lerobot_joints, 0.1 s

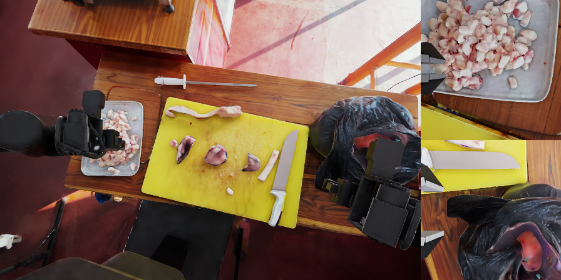R joints -145 -95 154 -121 -133 53 -66, 323 -407 186, 21 -20 -96, -3 -98 19, 53. L joints -72 78 -111 -135 143 1 65, 245 247 82, 0 -1 -100, 39 -92 1, 13. Camera 240 -70 734, 18 6 -98, 31 -95 0
{"right_j1.pos": -145.2, "right_j2.pos": -95.0, "right_j3.pos": 153.9, "right_j4.pos": -121.4, "right_j5.pos": -133.0, "right_j6.pos": 53.5, "right_j7.pos": -65.5, "right_grip.pos": 50, "left_j1.pos": -71.9, "left_j2.pos": 77.6, "left_j3.pos": -110.8, "left_j4.pos": -134.6, "left_j5.pos": 142.7, "left_j6.pos": 0.5, "left_j7.pos": 65.5, "left_grip.pos": 13}

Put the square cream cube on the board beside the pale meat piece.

{"right_j1.pos": -145.2, "right_j2.pos": -95.0, "right_j3.pos": 153.9, "right_j4.pos": -121.4, "right_j5.pos": -133.0, "right_j6.pos": 53.5, "right_j7.pos": -65.5, "right_grip.pos": 51, "left_j1.pos": -70.2, "left_j2.pos": 72.1, "left_j3.pos": -110.6, "left_j4.pos": -136.8, "left_j5.pos": 144.5, "left_j6.pos": -11.3, "left_j7.pos": 68.2, "left_grip.pos": 10}
